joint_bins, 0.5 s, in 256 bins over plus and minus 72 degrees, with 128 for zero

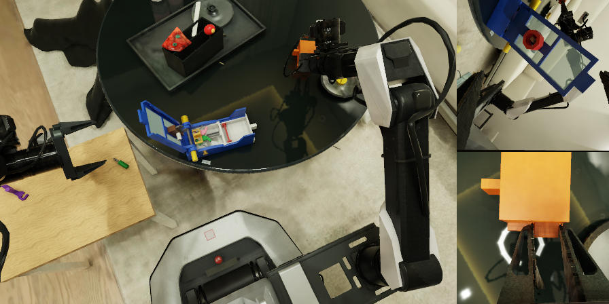R joints -12 148 -93 -4 -9 10, 555 -477 50, 57 -27 -77, -42 -91 1, 20. L joints -5 148 -110 29 -66 -55, 485 150 157, 10 -92 -38, 55 -27 79, 100. Camera 157 -33 742, 31 -13 -94, -39 -92 0

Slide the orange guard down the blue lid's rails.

156 105 181 112 97 173 19 128 128 128 128 128 128 255
